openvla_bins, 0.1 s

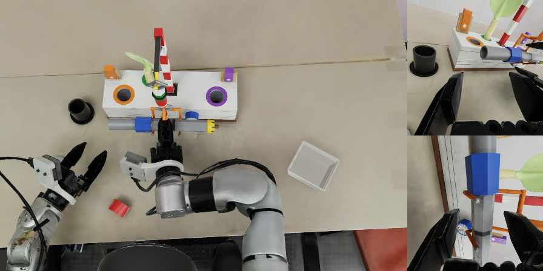R -82 -15 873, -14 -81 57, 7 -59 -81, 53. L -228 32 857, 49 -77 41, 83 27 -48, 56. Camera 924, 0 -29 -96

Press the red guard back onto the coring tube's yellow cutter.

128 127 129 128 128 128 157 128 128 128 128 128 128 171
